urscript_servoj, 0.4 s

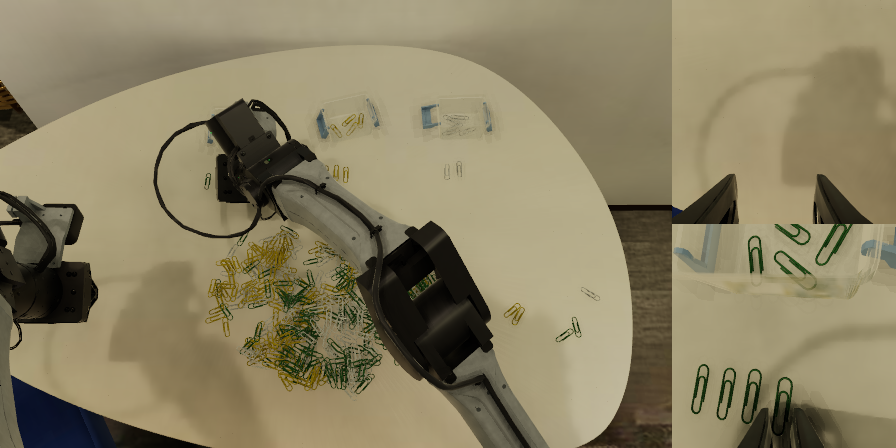R joints 40 149 127 -32 0 34, 488 180 16, 45 38 -81, 18 -93 -33, 12. L joints 30 79 62 -56 9 28, 265 349 129, 33 -1 -94, 0 -100 0, 40. Camera 3 -5 853, 44 4 -90, 2 -100 -4
servoj([0.7049, 2.6029, 2.2156, -0.5597, 0.0003, 0.6002]) # right
rq_move(224) # right
servoj([0.5197, 1.3738, 1.0742, -0.9795, 0.1639, 0.4935]) # left
rq_move(152) # left

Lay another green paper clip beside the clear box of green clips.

servoj([0.6874, 2.4953, 2.1749, -0.6548, -0.0147, 0.6387]) # right
rq_move(216) # right
rq_move(151) # left
